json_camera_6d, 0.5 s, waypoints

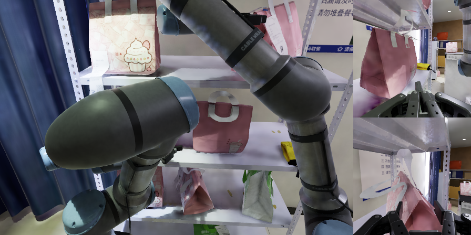R 254 -314 657, 92 -18 35, 40 43 -81, 62. L 11 121 815, 96 -14 26, 29 44 -85, 0. Camera 966, 0 -89 -47
{"right": {"position": [0.254, -0.314, 0.657], "rotation": [0.006, -0.883, -0.469, 0.397, 0.433, -0.810], "gripper": 0.062}, "left": {"position": [0.011, 0.121, 0.815], "rotation": [-0.003, -0.886, -0.464, 0.293, 0.443, -0.847], "gripper": 0.000}}

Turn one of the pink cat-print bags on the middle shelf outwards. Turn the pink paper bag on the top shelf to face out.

{"right": {"position": [0.221, -0.308, 0.645], "rotation": [0.001, -0.883, -0.469, 0.461, 0.417, -0.784], "gripper": 0.088}, "left": {"position": [0.043, 0.127, 0.829], "rotation": [-0.002, -0.885, -0.465, 0.363, 0.432, -0.826], "gripper": 0.000}}
